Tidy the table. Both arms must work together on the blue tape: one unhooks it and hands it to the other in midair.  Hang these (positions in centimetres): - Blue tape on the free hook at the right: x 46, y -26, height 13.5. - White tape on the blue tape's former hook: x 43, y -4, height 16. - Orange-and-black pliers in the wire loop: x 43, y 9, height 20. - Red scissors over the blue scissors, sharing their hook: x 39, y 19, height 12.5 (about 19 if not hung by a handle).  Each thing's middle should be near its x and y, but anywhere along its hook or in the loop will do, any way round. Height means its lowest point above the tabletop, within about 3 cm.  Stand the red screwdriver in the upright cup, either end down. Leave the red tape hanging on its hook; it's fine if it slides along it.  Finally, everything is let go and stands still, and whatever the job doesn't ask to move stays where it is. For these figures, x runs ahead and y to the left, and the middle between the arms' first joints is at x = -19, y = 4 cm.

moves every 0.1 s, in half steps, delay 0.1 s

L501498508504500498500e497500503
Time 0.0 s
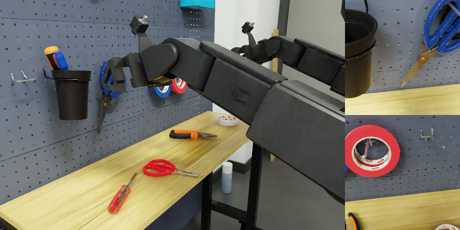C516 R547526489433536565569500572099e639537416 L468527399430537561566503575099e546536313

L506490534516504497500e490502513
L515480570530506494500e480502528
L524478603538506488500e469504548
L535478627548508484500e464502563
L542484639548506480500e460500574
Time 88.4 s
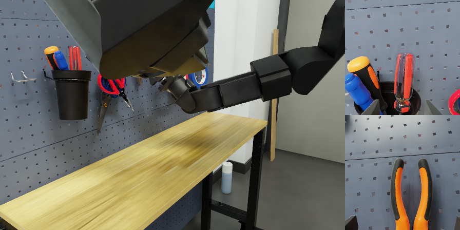C516 R482519456434432532543500590079e585521441 L454512396419498559558508581037e479486304

hold
hold
hold
hold
hold
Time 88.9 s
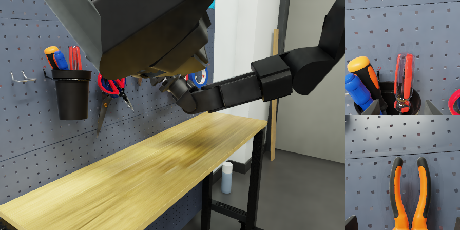C516 R482519456434433532543500590079e585521441 L454512396419498559558508581037e479486304

hold
hold
hold
hold
hold
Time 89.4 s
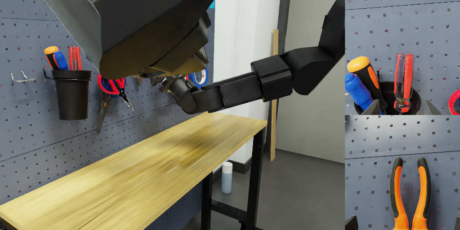C516 R482519456434433532543500590079e585521441 L454512396419498559558508581037e479486304

hold
hold
hold
hold
hold
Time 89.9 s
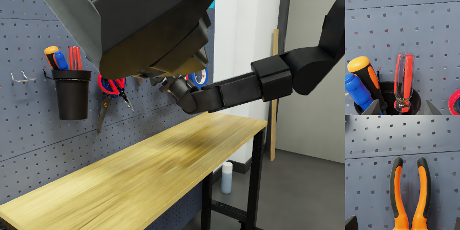C516 R482519456434433532543500590079e585521441 L454512396419498559558508581037e479486304

done
